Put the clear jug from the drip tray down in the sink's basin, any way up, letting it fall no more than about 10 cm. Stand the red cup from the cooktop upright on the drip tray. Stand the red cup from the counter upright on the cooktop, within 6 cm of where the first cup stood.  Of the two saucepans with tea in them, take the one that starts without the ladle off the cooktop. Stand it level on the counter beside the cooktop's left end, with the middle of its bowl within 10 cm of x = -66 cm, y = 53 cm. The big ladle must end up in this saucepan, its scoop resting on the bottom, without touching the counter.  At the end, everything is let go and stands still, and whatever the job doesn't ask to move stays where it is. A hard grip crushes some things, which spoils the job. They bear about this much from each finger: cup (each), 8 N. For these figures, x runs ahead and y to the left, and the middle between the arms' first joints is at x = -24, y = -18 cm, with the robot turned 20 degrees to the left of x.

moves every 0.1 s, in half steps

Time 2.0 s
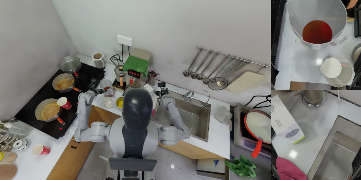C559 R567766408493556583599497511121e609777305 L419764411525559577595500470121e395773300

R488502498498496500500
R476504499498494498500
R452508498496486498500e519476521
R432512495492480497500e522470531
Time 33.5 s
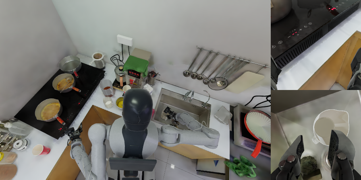C559 R595831367460580546566490575040e634722285 L363786324459511590591507541113e445740225

L446500453496480499500
L444500450496478499500
L446500453496478499500
L446500453496480499500
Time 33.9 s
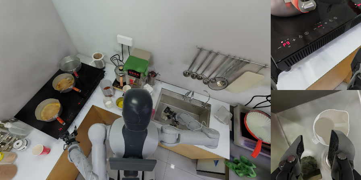C559 R595831367460580546566490575040e634722285 L352787314445514583584507554113e446740225

L446500451496480499500
L446498453496478498500
L448498453496478498500
L448496451496478498500
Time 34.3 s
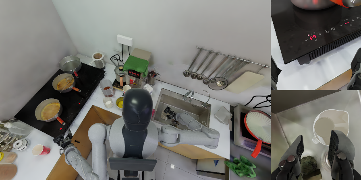C559 R595831367460580546566490575040e634722285 L341787304433518572574507567113e446740225

L448496449496478498500
L450494447496476498500
L452494447496476498500
L454494448496476498500
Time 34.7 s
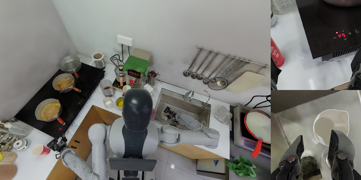C559 R595831367460580546566490575040e634722285 L331786292422522559561507579113e446740225

L457492444497474496500
L459488442497472494500
L466486453497478496500
L474482454497478496500
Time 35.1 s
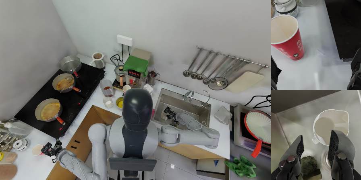C559 R595831367460580546566490575040e634722285 L323785280413527542545507589113e446740225

L475480442497472494500e510500501
L486484466499484496500e508502501
L487486472499484496500
L486488466499480494500
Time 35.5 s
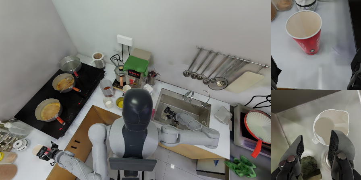C559 R595831367460580546566490575040e634722285 L320783271409532527531507595113e447739225

L486484468499482496500
L490488483498490498500
L486498500
L481504508
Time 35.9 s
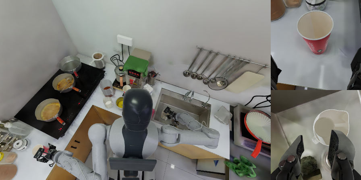C559 R595831367460580546566490575040e634722285 L317783267408534520524507597113e446739225

L479508505
L481506504
L485504504
L487504504
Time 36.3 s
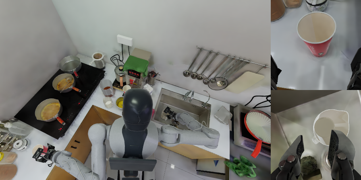C559 R595831367460580546566490575040e634722285 L314784267408534520524507597113e443741226

L489504507500500502500
L489504507
L489504507
L491502505
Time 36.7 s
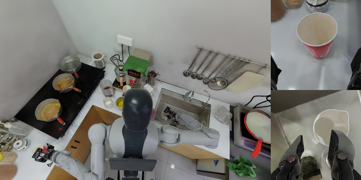C559 R595831367460580546566490575040e634722285 L312786268408534520523507597113e441742226

L495498505
L497498506
L499498504
L499498504
L499498504
L499498504
L499498504
hold
L476516511500498498495
L451532518500498498495
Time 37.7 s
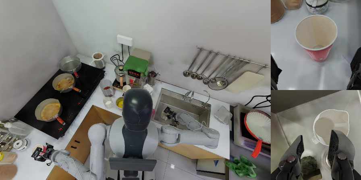C559 R595831367460580546566490575040e634722285 L309787269408534519523507597111e437744227

L449536520
L448538513
L444540511
L465526508
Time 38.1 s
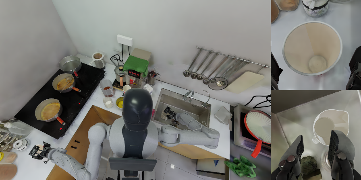C559 R595831367460580546566490575040e634722285 L298794272408534519523507597109e427749230

L475516505500498500495
L471514502500498500495
L479510503500500500495
L494504501500500500495
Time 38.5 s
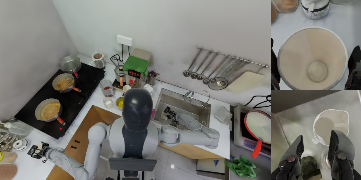C559 R595831367460580546566490575040e634722285 L294796273408534519523507597103e422751232

L500502498500500500495
L500502498500500500495
L500502498500500500495
L501502496500500498495
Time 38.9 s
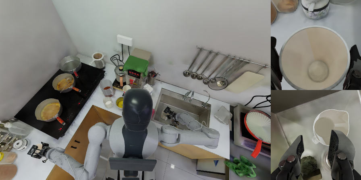C559 R595831367460580546566490575040e634722285 L294796273408534519523507597097e422751232

L500502498500500498495
L500500498500498500495
L498498498500498500495
L500500500500500500495
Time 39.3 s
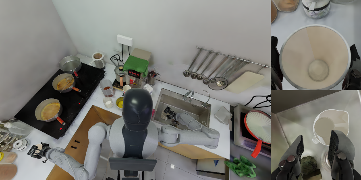C559 R595831367460580546566490575040e634722285 L294797273408534519522507597094e422751232

L500500500500500500495
L500492500500500500508
L500484500
L504452499
